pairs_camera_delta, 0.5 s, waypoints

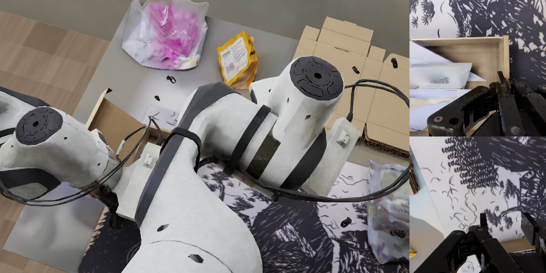R 106 58 883, -9 38 92, -51 78 -37, 46. L -119 153 956, 37 50 78, -32 86 -40, 5. Camera 960, 0 -44 -90

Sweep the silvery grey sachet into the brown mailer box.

R: position x=+0 y=+0 z=+0 rotation rx=+0.0 ry=+0.0 rz=+0.1 grip=+1 | L: position x=+1 y=+1 z=+4 rotation rx=+0.3 ry=-0.1 rz=+0.1 grip=-5
